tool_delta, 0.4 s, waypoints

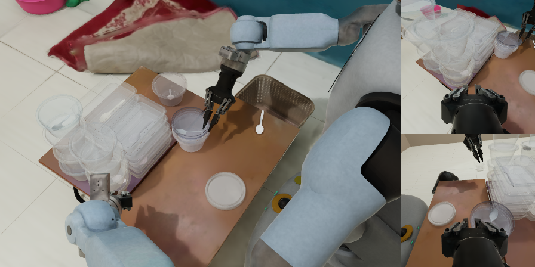R 23 1029 765, -38 67 -64, -82 7 56, 17. L -206 1006 533, -1 77 64, 100 0 1, 19. Camera 1143, 0 81 59, 100 0 0

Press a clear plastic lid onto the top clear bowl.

R514499488500500500501 L500500500500500500499
